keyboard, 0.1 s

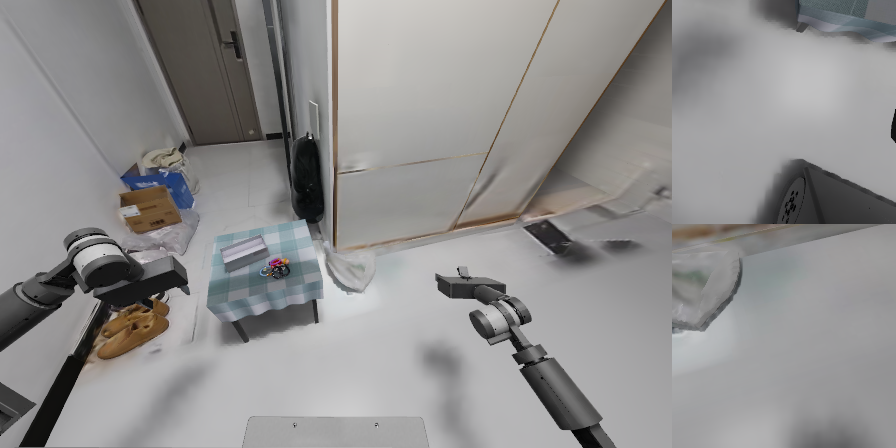R 405 671 481, 2 65 76, 100 -1 -3, 86. L -483 593 359, -10 97 22, 89 -2 46, 86. Base. Head 0 41. Camera 811, 0 66 75, 100 0 0

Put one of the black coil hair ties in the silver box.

B 5 0 -0.3
